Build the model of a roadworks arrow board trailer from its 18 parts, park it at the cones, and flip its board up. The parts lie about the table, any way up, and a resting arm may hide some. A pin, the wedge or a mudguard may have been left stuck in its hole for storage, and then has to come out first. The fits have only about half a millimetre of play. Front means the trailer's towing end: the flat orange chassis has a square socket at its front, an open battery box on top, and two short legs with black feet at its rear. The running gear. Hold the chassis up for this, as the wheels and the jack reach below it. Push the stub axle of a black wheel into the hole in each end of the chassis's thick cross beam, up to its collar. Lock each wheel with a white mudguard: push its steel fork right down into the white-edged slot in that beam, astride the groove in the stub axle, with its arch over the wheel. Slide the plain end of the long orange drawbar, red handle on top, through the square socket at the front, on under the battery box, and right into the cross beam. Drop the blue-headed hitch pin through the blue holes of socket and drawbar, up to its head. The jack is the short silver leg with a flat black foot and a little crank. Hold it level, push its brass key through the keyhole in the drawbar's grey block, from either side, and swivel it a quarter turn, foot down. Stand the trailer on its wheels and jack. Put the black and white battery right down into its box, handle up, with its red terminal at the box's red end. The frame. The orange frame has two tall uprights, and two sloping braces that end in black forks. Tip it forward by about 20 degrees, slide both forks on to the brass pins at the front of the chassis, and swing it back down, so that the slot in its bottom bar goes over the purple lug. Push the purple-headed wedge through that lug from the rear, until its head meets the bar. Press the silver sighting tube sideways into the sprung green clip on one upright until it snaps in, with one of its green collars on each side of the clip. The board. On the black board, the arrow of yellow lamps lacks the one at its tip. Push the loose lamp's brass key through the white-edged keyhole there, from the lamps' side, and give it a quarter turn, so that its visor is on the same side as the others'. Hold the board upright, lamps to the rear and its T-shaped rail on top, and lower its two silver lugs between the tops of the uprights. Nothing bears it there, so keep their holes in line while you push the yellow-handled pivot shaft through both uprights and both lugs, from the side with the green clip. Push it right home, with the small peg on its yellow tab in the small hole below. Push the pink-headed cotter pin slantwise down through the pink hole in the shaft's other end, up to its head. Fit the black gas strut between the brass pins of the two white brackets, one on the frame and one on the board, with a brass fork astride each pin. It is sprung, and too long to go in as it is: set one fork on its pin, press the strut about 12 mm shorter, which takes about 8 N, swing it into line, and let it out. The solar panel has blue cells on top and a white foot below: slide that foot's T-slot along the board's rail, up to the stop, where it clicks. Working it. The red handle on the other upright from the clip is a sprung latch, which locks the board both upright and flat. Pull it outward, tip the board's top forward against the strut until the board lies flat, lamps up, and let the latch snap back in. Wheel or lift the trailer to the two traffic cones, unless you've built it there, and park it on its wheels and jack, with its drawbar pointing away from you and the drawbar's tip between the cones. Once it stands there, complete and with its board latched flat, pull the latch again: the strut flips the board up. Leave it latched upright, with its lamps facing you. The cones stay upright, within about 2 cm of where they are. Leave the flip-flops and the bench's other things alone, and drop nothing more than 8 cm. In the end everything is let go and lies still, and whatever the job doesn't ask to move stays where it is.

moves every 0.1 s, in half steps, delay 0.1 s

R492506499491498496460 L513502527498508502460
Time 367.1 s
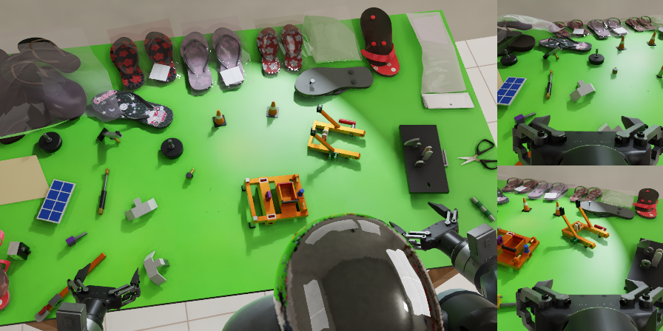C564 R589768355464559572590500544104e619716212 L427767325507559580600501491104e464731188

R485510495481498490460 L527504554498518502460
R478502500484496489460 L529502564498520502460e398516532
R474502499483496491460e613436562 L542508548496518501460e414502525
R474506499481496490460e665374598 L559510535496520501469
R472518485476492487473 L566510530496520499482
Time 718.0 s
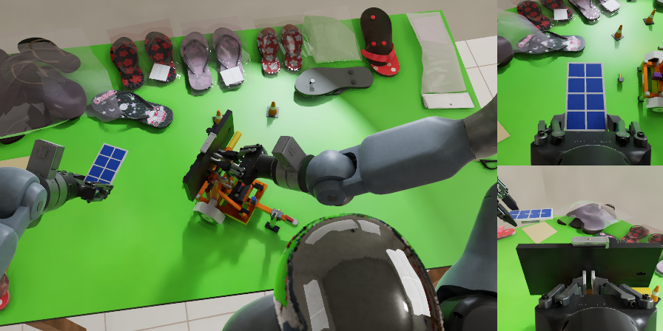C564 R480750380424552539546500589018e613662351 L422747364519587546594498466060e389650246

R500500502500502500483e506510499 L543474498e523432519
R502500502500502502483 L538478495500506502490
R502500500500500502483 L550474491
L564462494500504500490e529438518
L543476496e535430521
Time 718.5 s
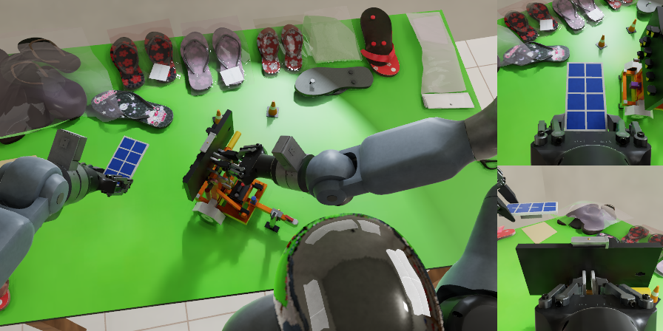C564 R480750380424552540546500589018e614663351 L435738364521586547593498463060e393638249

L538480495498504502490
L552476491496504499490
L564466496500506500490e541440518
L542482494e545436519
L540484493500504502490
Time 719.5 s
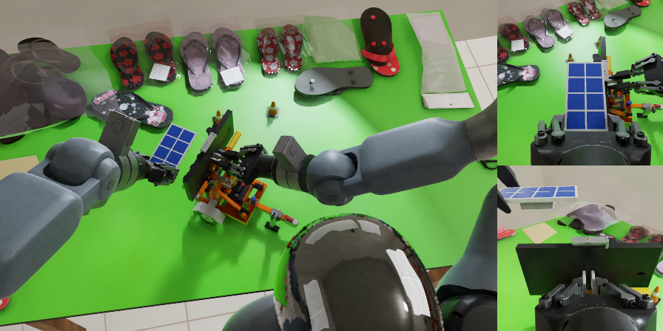C564 R480750380424551540546500589018e614663351 L459726363524586545590498456060e412612258

L556516492498508500490e532474536
L540512493e535474529
L520520493
L505528497
L501530496
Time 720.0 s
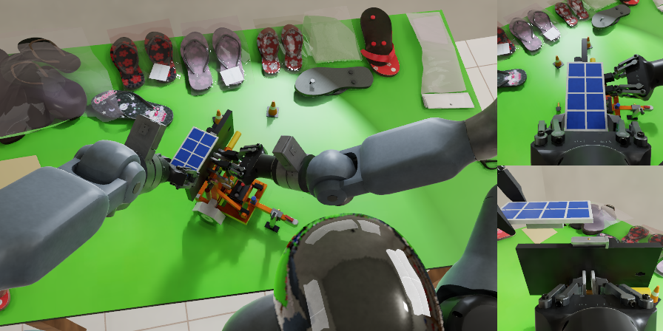C564 R480750380424551540546500589018e614663351 L468730363525586544588498453060e417609264

L501524496
L501520496
L499516496
L499516496e506498511
L499516496e506498513
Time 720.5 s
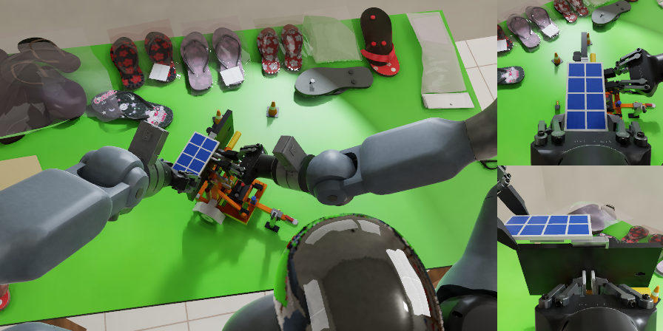C564 R480750380424551540546500589018e614663351 L468733363525586544588498453060e417609268

L499518496
L499514496
L499508496
L498506498
L498504498
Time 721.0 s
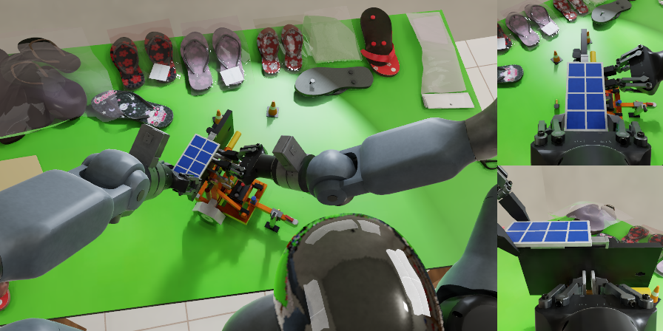C564 R480750380424551540546500589018e614663351 L468736362525586544588498453060e417609270

L498504498
L498504498
L498504498
L498504498
L498504498
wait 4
L503500507
L506500511
L508498514
L506498513
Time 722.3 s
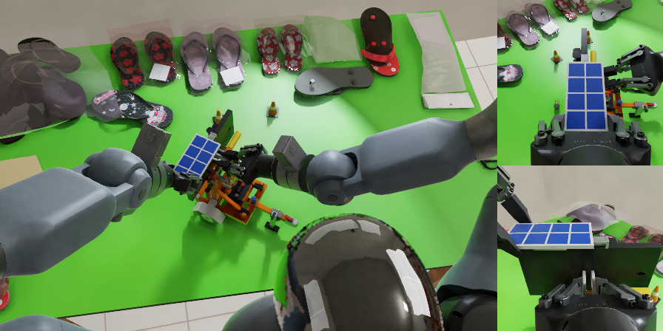C564 R480750380424551540546500589018e614663351 L469736364525586544588498453060e418609272

L506498513
L506498511
L506498511
L503500507
hold
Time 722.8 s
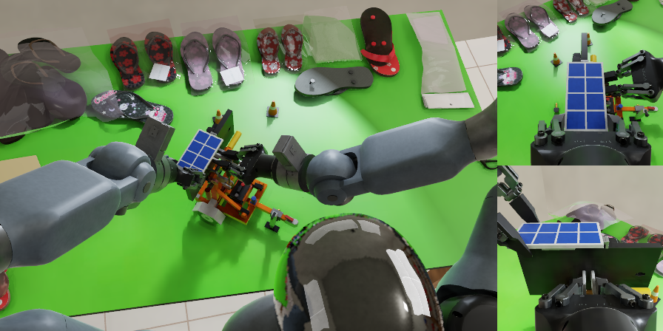C564 R480750380424551540546500589018e614663351 L470736366525586544588498453060e419609274

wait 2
L506500511
L512500523
L513498527
L512498525
L507498516
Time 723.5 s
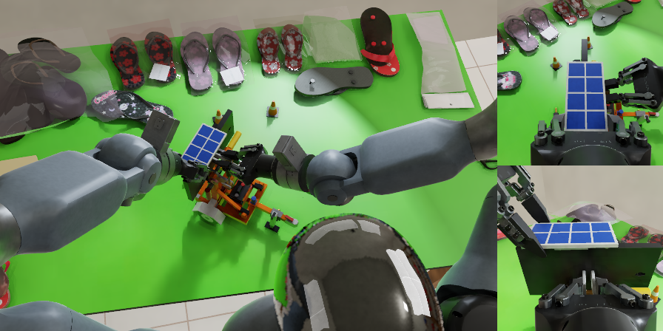C564 R480750380424551540546500589018e614663351 L472736370525586544588498453060e420609278

L508498514
L508500514
L508500514498500500490
L506500513
L504500509
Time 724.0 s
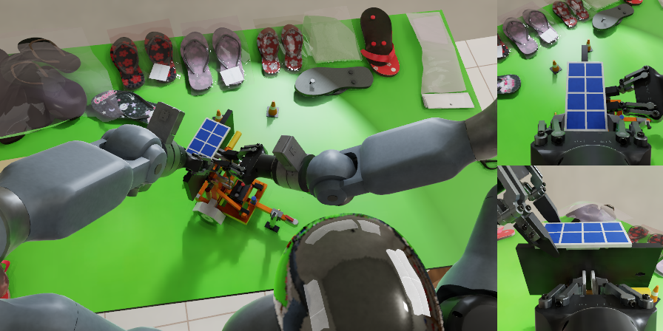C564 R480750380424551540546500589018e614663351 L474736374525587543588497453060e422609282

L503500507
L504500509
L506500511
L503500507
L502500502
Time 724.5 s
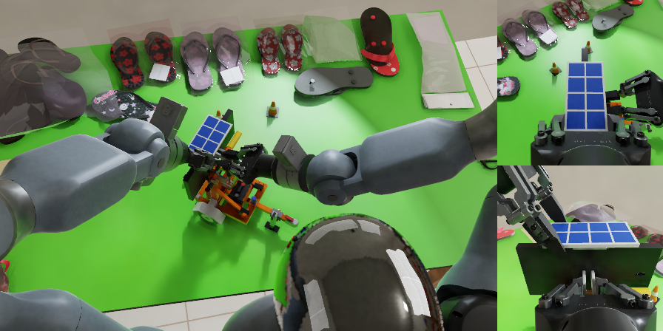C564 R480750380424551540547500588018e614663351 L475736375525587543588497453060e423609284

L502500502
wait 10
R498500498500500500519 L502500502500500500519
R498500500500500500519 L502500502500500500519
R500500500500500498516 L502498502500500500516
R502500509500502498505 L502496502502500500505
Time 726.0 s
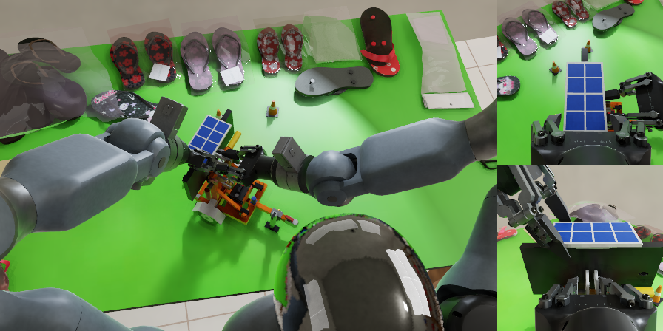C564 R480750378424552539545500589035e614663351 L475736375525587542588497453077e423609284

R502498511 L502498502
R502498511 L504498501
R502498513
R502498513
R504498513
R504498513
R504498513
R504498513
R504498513
R504498513
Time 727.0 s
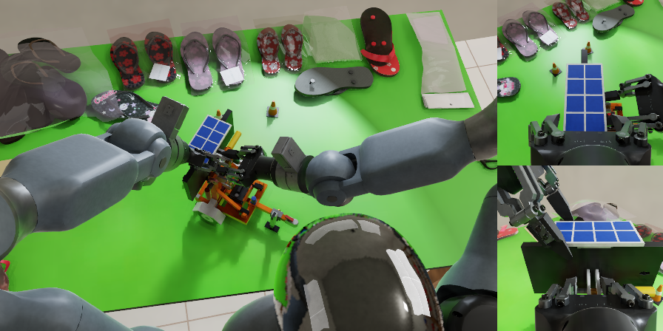C564 R480750379424552539546500589036e614663351 L475736375525587543588498453078e423609284

R502498509
R501498504
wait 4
R506494499 L498492498
R511488496 L497484495
R516482491 L494476491
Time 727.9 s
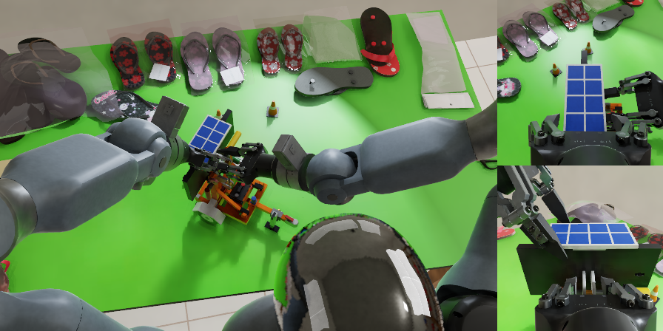C564 R481749380424552540546500589036e615662350 L475734375525587543588498453078e423608282

R521478486 L492472488
R523476484 L490468488
R524476482 L490466486
R524466480500500502488 L489466484514500492460
R524456478501500504488 L489466482527500485460
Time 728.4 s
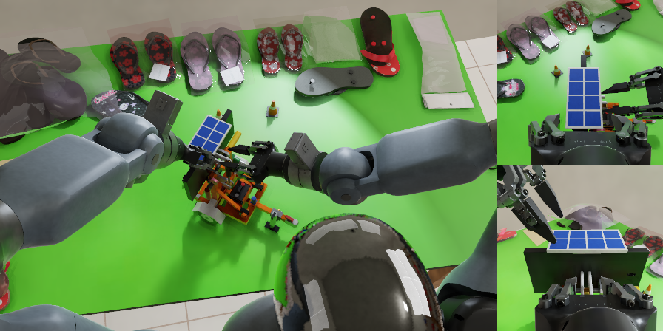C564 R487742377424552540547500588033e622661346 L473725373527584548588499453067e419609271

R521486463507498516492 L487486463530498481460
R519522453514498525500 L486496457530498481479
R518564444508500524500 L487510451528500481491
R511570449506500523500 L488514455528500483500
R509558465503500515500 L492514466517498487500
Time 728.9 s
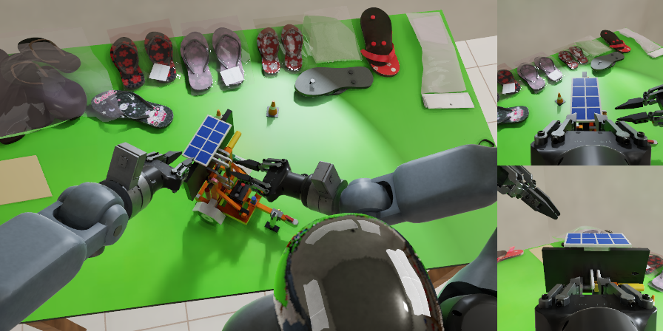C564 R490744368415530544546499589025e628671343 L468722365538561570588499453027e404621250

R504562470506500513500 L492514468516498489500
R495562471510500520500 L483516468523498486500
R502570470503500515500 L488522467517498487500
R494566477505500515500 L487522469519498487500
R484566479512500523500 L485524469525500486500
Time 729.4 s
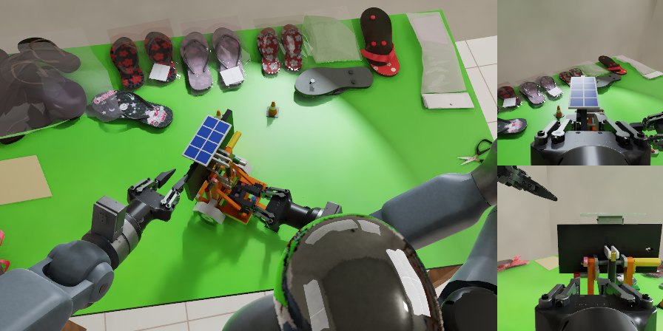C564 R490757361412512546546500589025e621689346 L466724358543541580588500453027e397632242

R487562481507500516500 L485530471514498488500
R473546501502500509500e446546518 L480536474517496487500
R454522516504500509500e432530528 L482534474527498485500e456600488
R466516508505498505500 L482538478512496488500e469582480
R491510502 L485532491514496490500
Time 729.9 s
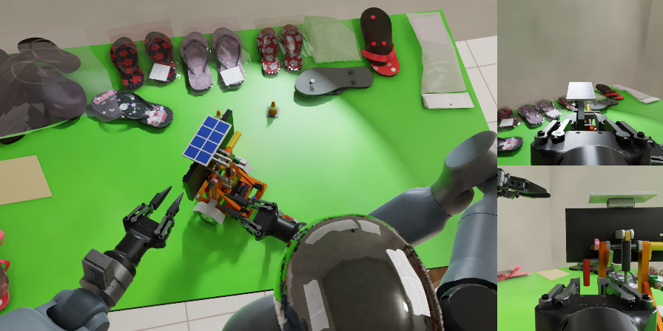C564 R482766361411500546546500589025e610702350 L462732351546521586589497454027e390648242

R498504498 L493530493523500488500
R497500495e484492509 L488544490516498489500
R497500495e482490511 L491534502509498496500
R499500496 L500520512505498497500
R501502496 L503512515505500497500
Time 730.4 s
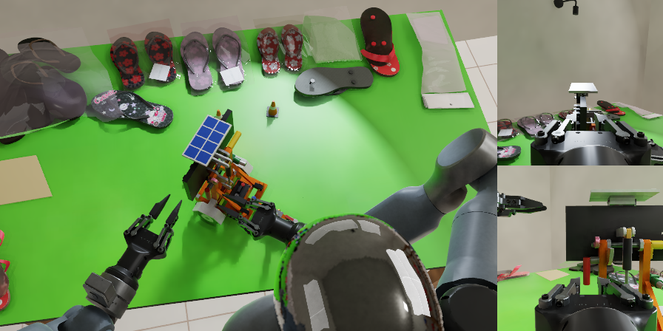C564 R482766361411500546546500589025e607702351 L462737351546504588589497454027e386666240

L504510511
L502510509504500501500
L504508509
L504508509502500498500
Re489494506 L504506509504500499500
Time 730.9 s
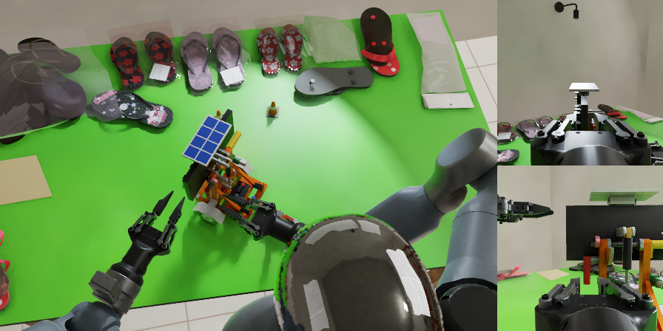C564 R482766361411500546546500589025e607702351 L463738354546501589589497454027e385673240

Re489494506 L503506505
L498504502
hold
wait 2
R486500508 L506502511
R473500513 L512502523
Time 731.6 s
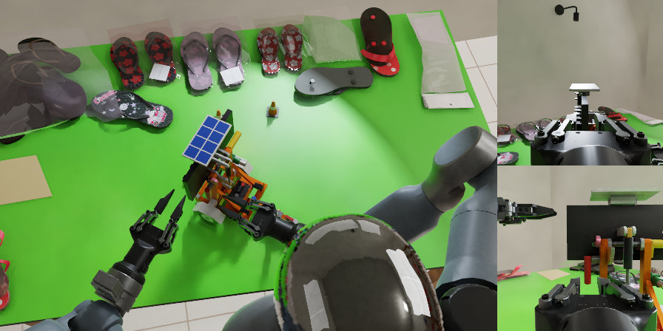C564 R481767361411500546546500589025e605701352 L464739355546500589589498454027e385677240

R466496518 L515500529
R468498518 L511500527
R477500516 L507500518
R486500510 L507500516
R493500507 L509500516
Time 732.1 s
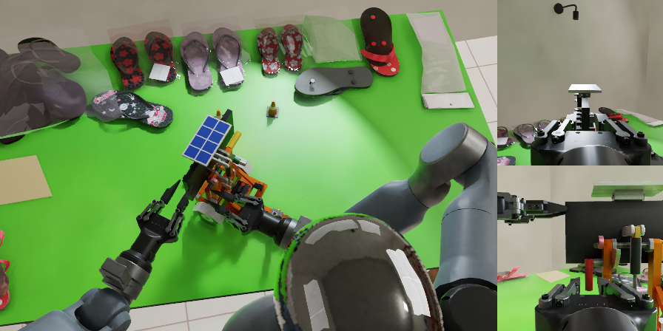C564 R475767365411500546546500589025e600702354 L467740361546500589589498454027e385684240

R493500503 L509498516
R495500503 L508500514
R495500503 L506502511
R495500503 L504500509
R498500502500500500475 L504500509
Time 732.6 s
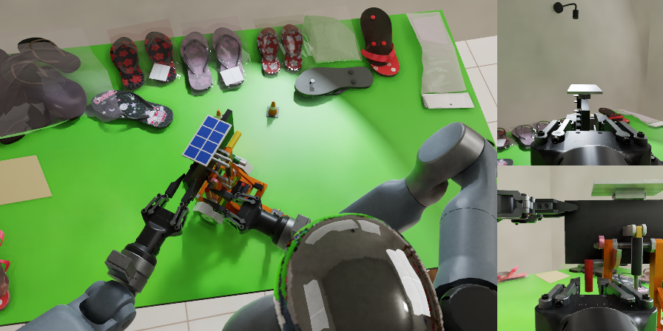C564 R474767365411500546546500589025e599702354 L469739364546500589589498454027e386688241

R500500502500500500475 L504500511
R500500502500500500486 L504502509
R500500502500500500489 L503500505500500498474
R500500500500500500489 L502500500500500498474
R500500500500500500489 L500502500500500500485
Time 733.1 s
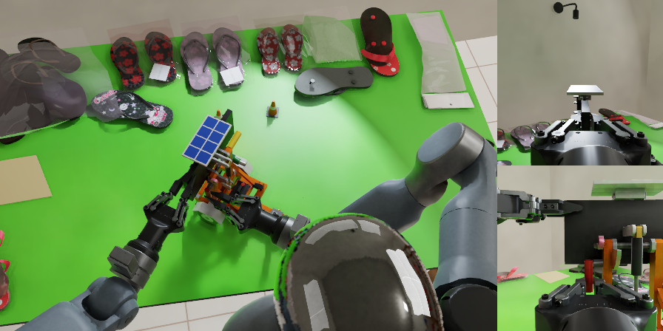C564 R474767365411500546546500589012e598702354 L469739366546499589589498454012e386690241

L500502500500500500489
L500502500500500500489
L500502500500500500489
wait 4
R497500495
R496500491
R494500491
R492500486
R491500484
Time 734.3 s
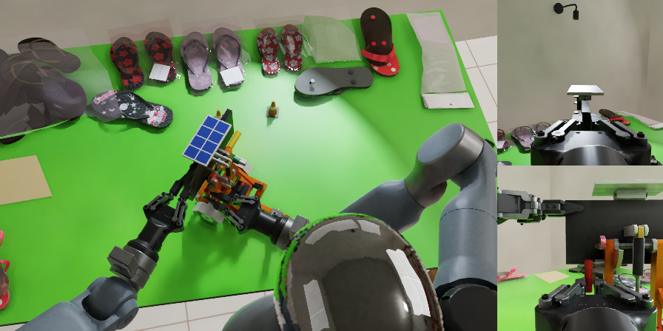C564 R473767365411500546546500589012e598702354 L469739366546499589589498454012e386690241

R492500486
R496500491
R497500493
R497500493
R497500493
R497500493
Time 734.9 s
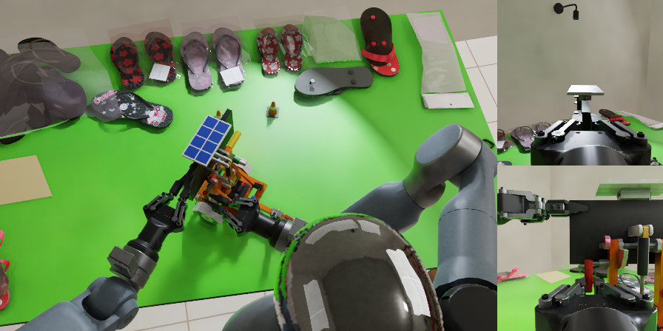C564 R473767364412500547547500588012e598703354 L469739366546499589589498454012e386690241

R497500493
R497500493
R497500493
R497500495
R497500495
R497500495
R497500495
R497500495
R497500495 L505498497504500509490
R497500495 L509496496509500518490
R497500495 L514496492512500525490
R497500495 L516496491515500531490
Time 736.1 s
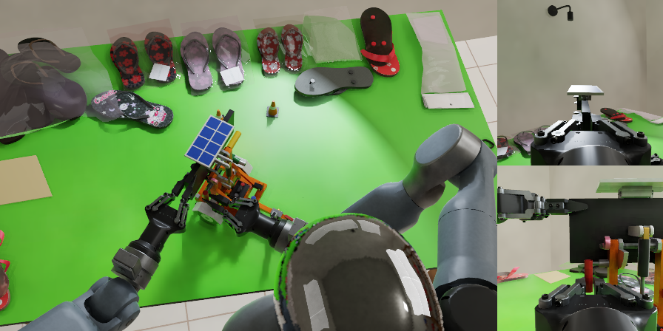C564 R473766364412500547547500588012e598703354 L471738365547499588588511454012e386690241

R497500495 L518496491516500534490
R497500495 L518498491517500532490
R497500495 L516500491517500532490
R497500495 L516502491517500532490
R497500495 L518502491517498532490
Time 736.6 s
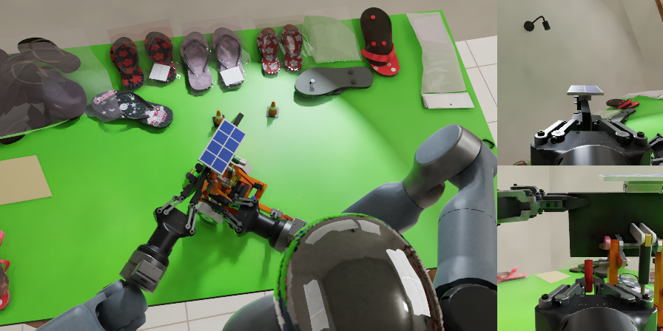C564 R473767364412500547547500588012e598703354 L476738362547499588579545458012e386691241

R497500495 L518504491517498532490
R497500495 L516504491517500532490
R497500495 L516506493517500532490
R497500495 L514508492515500531490
R499500496 L513508494513500529490
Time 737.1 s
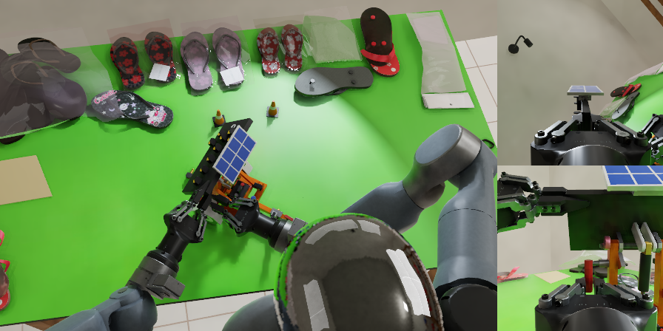C564 R473766364412500547547500588012e598703354 L481739360547499588561572468012e387695240

R499500496 L513508494513500527490e506518491
R499500496 L511510494513500527490e506520491
R499500494 L511510494513500527490
R499500496 L511512494515500527490
R499500496 L511512494515500527490
